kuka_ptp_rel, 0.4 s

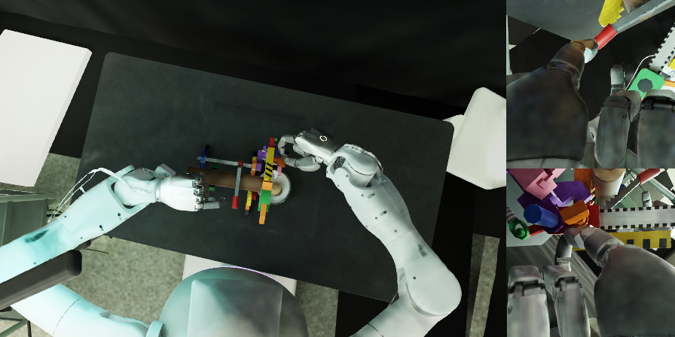R joints 90 -45 -13 81 -65 8 19, 479 -49 181, -31 68 -67, -94 -34 8, 0, tips -41 -93 190, -40 -96 191, -27 -79 96, -7 -82 91, 12 -87 82. L joints 87 -70 -18 108 -114 -46 40, 329 100 211, 14 -70 -71, 22 -67 71, 28, tips -51 76 195, -50 113 194, -26 78 96, -7 82 92, 11 86 82. Camera 381 10 1287, 4 1 -100, 16 -99 0

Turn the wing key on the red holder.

R: PTP_REL {A1 -0.62, A2 0.32, A3 -0.24, A4 -0.58, A5 -0.31, A6 -0.60, A7 0.46}
L: GRIP(31.3)
